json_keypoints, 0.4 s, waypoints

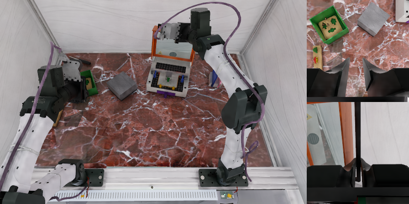R 581 -145 319, 85 34 -40, 45 -8 89, 10. L 295 280 232, 77 -14 -62, -17 -98 0, 28. Camera -120 2 857, 51 -1 -86, 0 -100 1
{"right": {"points": [478.9, -185.6, 366.4, 574.8, -143.9, 305.6, 588.1, -146.4, 332.2]}, "left": {"points": [201.7, 296.0, 306.0, 290.5, 256.2, 231.7, 298.7, 303.2, 231.7]}}

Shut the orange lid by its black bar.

{"right": {"points": [457.1, -181.1, 365.0, 556.6, -140.4, 310.5, 566.2, -142.5, 331.2]}, "left": {"points": [201.6, 295.8, 305.8, 290.4, 256.0, 231.5, 298.7, 303.4, 231.6]}}
